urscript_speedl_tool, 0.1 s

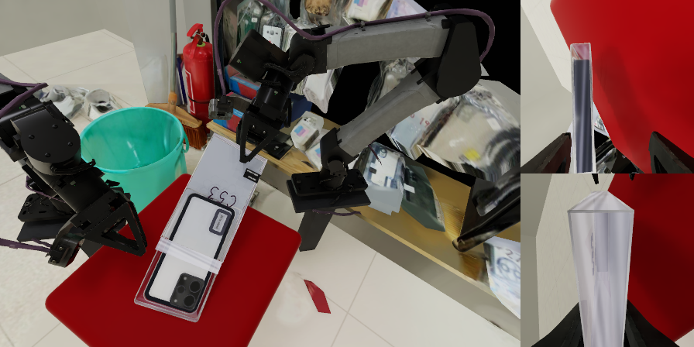R 1 337 342, -35 44 -83, -20 82 53, 22. L -159 407 201, 68 57 -45, -29 78 56, 51. Camera 861, 7 74 67, 100 -9 0

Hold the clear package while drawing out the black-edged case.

speedl(in_tool([0.000, 0.000, 0.000, 0.00, 0.00, 0.00]), a=5) # right
rq_move(210) # right
speedl(in_tool([0.000, -0.004, -0.002, 0.02, 0.01, -0.01]), a=5) # left
rq_move(113) # left
